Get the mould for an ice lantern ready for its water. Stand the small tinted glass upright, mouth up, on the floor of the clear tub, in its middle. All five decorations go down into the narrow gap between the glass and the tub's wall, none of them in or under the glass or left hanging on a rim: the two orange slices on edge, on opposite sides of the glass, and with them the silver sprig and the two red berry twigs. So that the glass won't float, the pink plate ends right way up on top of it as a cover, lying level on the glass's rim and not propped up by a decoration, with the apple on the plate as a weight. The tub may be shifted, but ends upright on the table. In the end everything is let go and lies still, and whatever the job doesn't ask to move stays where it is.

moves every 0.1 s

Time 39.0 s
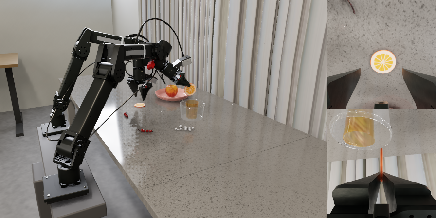C519 R528579543576561521474499597003 L469603574500600500441500581073

L499502501
L499502500
L500502500
hold
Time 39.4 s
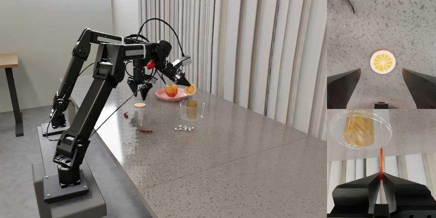C519 R528579544576561521474499597004 L469604574500600500440500580073

hold
hold
hold
R498504499 L500515500
R496507498 L500530500
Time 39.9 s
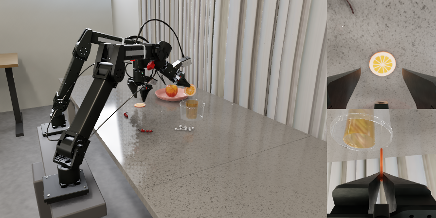C519 R528581543576562520474500597004 L469607574498600500440499580073

R496515499 L501527500
R499516501 L503515501
R500513502 L503506501
R500511502 L502503501
